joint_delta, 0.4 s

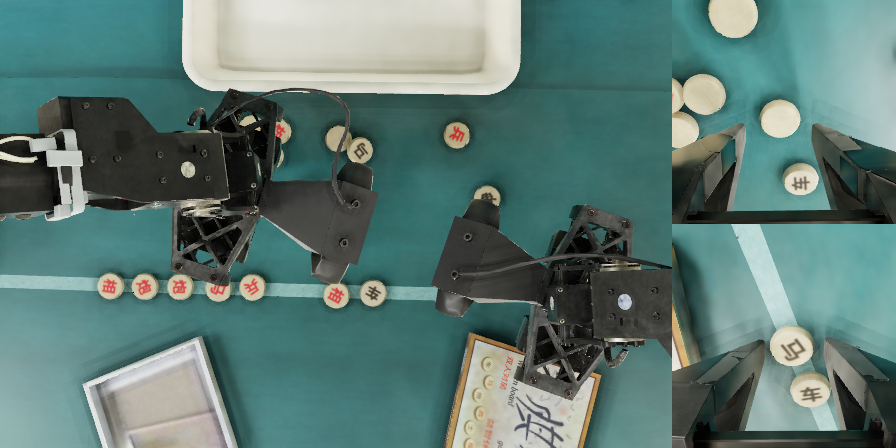R joints 5 6 44 2 40 22, -25 -187 14, 0 0 -100, 95 -32 0, 32. L joints 9 16 24 0 49 25, 60 95 29, 1 -2 -100, -96 28 -1, 36. Camera -10 2 863, 5 1 -100, 2 -100 -1

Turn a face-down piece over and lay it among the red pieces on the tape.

R501500502500501504499 L499504501501496499501
